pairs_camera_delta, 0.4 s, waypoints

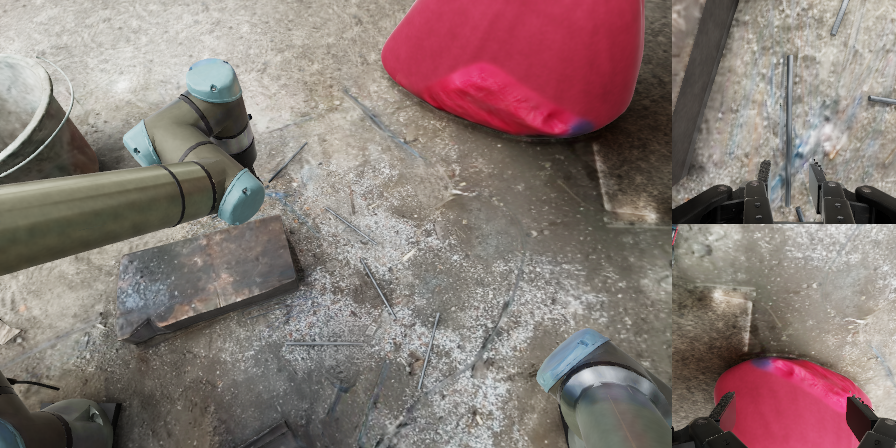R 535 -128 432, -1 -7 100, -100 3 -1, 88. L -197 -87 842, -3 42 91, -58 -75 32, 34. Camera 771, 0 -42 -91

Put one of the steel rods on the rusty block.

L: position x=-8 y=+13 z=+13 rotation rx=+0.0 ry=-0.2 rz=-0.2 grip=-14
